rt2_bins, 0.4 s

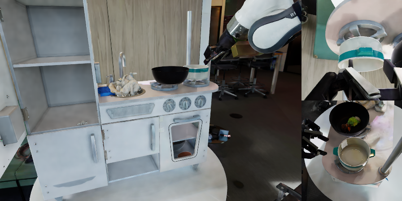R 577 -77 570, 71 -7 -70, 10 99 1, 54. Camera 1 543 669, 83 -45 -32, -48 -87 -3

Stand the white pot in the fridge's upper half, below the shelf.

0 139 126 107 128 128 128 99
